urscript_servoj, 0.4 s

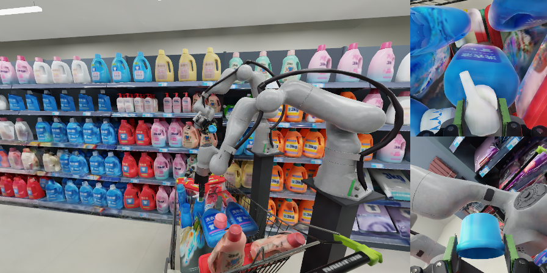R joints -4 19 -18 -131 73 78 -106, 459 -178 1231, 2 100 -5, 69 -5 -72, 53. L joints -35 64 3 -93 -8 163 -13, 564 -61 821, 10 -5 -99, -20 -98 3, 38. Camera 734 706 1394, -24 -94 -23, -97 25 0
servoj([-0.0763, 0.3376, -0.3085, -2.2872, 1.2822, 1.3679, -1.8446]) # right
rq_move(100) # right
servoj([-0.6065, 1.1230, 0.0528, -1.6270, -0.1476, 2.8468, -0.2307]) # left
rq_move(146) # left

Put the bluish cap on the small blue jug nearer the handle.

rq_move(215) # right
servoj([-0.6135, 1.0427, 0.0602, -1.6921, -0.1461, 2.8234, -0.2329]) # left
rq_move(86) # left
